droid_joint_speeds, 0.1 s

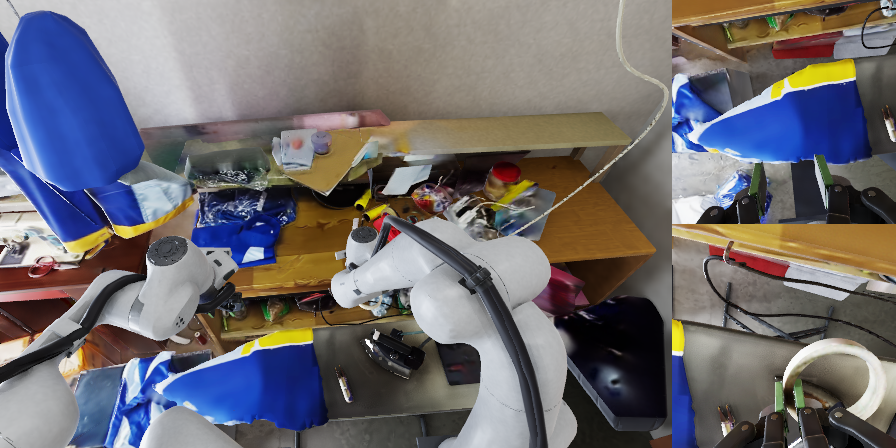R joints 28 20 -3 -133 3 153 3, 476 -56 45, 0 0 -100, 35 -94 0, 10. L joints -35 -55 43 -161 41 120 -21, 348 321 257, 17 0 -99, 1 -100 1, 48. Camera -101 41 1079, 67 -3 -75, -6 -100 -1

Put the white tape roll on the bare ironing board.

[0.20, 0.05, 0.06, -0.09, -0.03, 0.14, 0.28, 1.00, 0.00, 0.00, 0.00, 0.00, 0.00, 0.00, 0.00, 0.45]
